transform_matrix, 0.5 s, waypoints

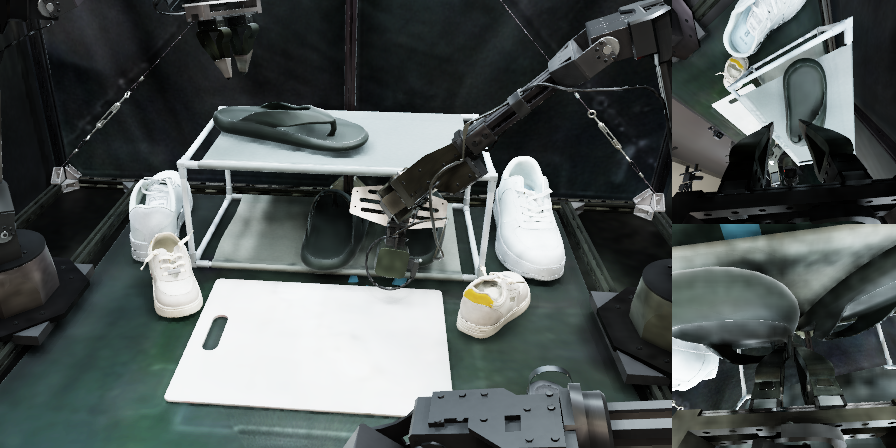R 242 -79 66, 78 10 -62, -3 99 12, 6. L 273 184 302, -15 -12 -98, 91 -40 -9, 38. Camera -745 -72 582, 88 8 -48, 9 -100 1
right matrix: -0.623 -0.032 0.782 0.242 0.078 0.992 0.103 -0.079 -0.778 0.125 -0.615 0.066; gripper: 0.006
left matrix: 0.380 0.913 -0.146 0.273 0.909 -0.398 -0.123 0.184 -0.171 -0.085 -0.982 0.302; gripper: 0.038

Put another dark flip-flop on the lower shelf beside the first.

right matrix: -0.626 -0.018 0.779 0.249 0.069 0.994 0.079 -0.084 -0.777 0.103 -0.621 0.050; gripper: 0.024
left matrix: 0.381 0.913 -0.144 0.273 0.909 -0.399 -0.125 0.184 -0.171 -0.083 -0.982 0.302
